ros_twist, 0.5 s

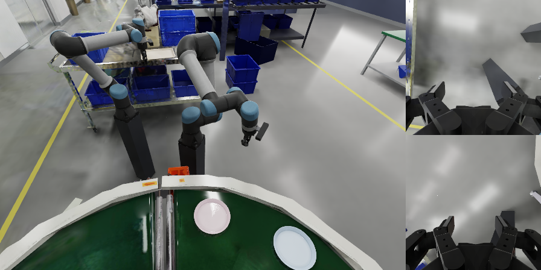R -27 -688 214, 37 -4 -93, -92 12 -37, 62. L 330 306 315, -2 1 -100, -66 -76 0, 85. Camera -831 -809 976, 65 33 -69, 46 -89 1

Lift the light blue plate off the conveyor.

right_twist: {linear: {x: -0.239, y: -0.137, z: -0.052}, angular: {x: -0.07, y: -0.18, z: -0.46}}
right_gripper: {position: 0.037}
left_twist: {linear: {x: 0.000, y: 0.000, z: 0.000}, angular: {x: 0.00, y: 0.00, z: 0.00}}
left_gripper: {position: 0.085}
